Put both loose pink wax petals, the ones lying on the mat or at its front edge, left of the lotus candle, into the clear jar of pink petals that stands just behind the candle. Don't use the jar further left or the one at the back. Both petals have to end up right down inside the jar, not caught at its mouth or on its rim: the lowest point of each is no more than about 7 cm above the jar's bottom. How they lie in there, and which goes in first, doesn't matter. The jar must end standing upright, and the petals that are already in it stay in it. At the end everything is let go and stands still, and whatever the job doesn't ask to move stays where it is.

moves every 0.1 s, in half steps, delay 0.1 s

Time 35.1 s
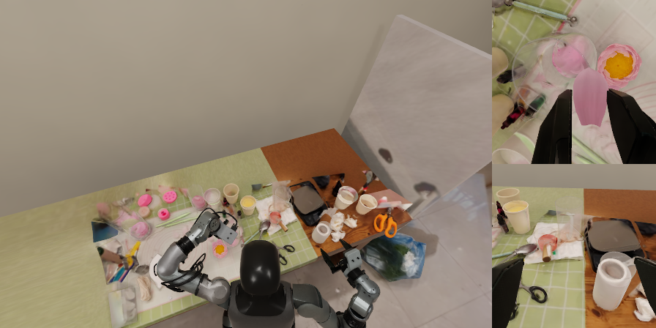C551 R575709324462524589592503539082e578726260 L472727341522597507446518418026e433688301

L515498532501500508500
L517502534501500510500
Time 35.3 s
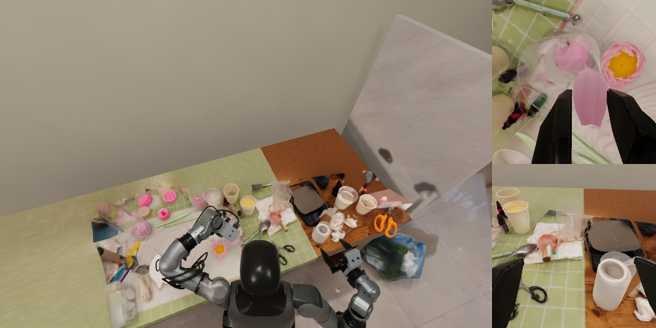C551 R575709324462524589592503539082e578726260 L473728343520598506446516418026e434687304

L515504534501500510500
L513502530501498508500
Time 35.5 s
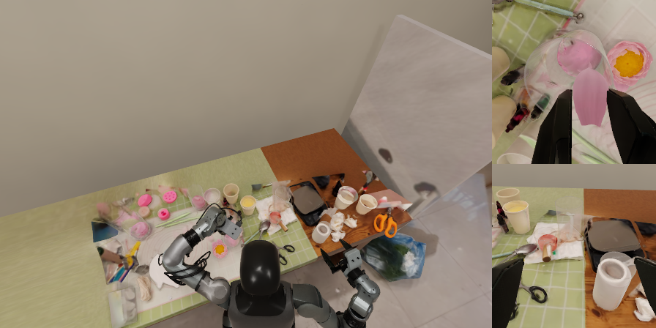C551 R575709324462524589592503539082e578726260 L475729345516599505444513418026e436687308

L510508523501498508500e522482520
L506516519501500508500e520482516
